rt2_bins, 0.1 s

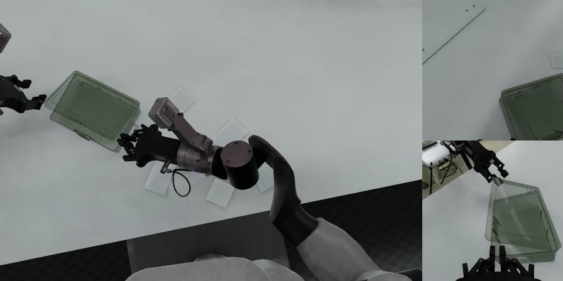R 354 104 91, 44 82 -36, 76 -55 -35, 6. L 494 273 93, 21 -51 -84, -81 -56 14, 43. Camera 144 -29 1109, 17 -4 -99, -21 -98 0

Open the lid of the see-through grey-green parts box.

0 127 129 126 121 119 128 229 124 128 125 125 120 138 119
